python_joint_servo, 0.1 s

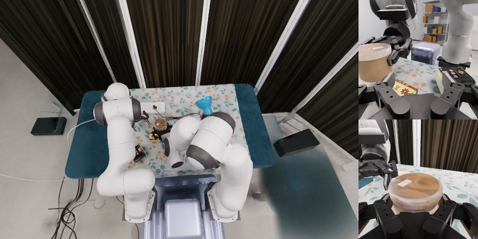R joints 66 17 -12 -147 -142 123 127, 407 133 117, 89 35 -29, 36 -93 0, 75. L joints 5 51 11 -89 -26 60 126, 403 254 107, -82 -54 -18, -55 84 0, 85. Camera -193 7 1229, 50 0 -86, 0 -100 0
right.servo_j([1.153, 0.291, -0.201, -2.560, -2.481, 2.142, 2.220])
right.gripper.move(0.075)
left.servo_j([0.095, 0.891, 0.188, -1.550, -0.449, 1.039, 2.206])
left.gripper.move(0.085)

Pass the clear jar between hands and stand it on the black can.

right.servo_j([1.194, 0.234, -0.164, -2.590, -2.507, 2.118, 2.194])
right.gripper.move(0.055)
